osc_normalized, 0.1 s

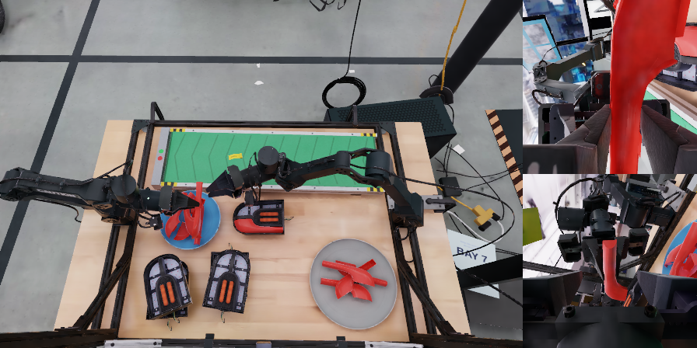R 25 151 192, -40 92 1, 17 9 -98, 73. L -12 193 190, -2 -97 -24, 17 23 -96, 20. Camera -299 3 1034, 41 1 -91, 1 -100 0

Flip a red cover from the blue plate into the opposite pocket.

[-0.009, 0.021, -0.001, 0.004, -0.005, 0.006, -0.61, 0.000, 0.000, 0.000, 0.000, 0.000, 0.000, 0.63]
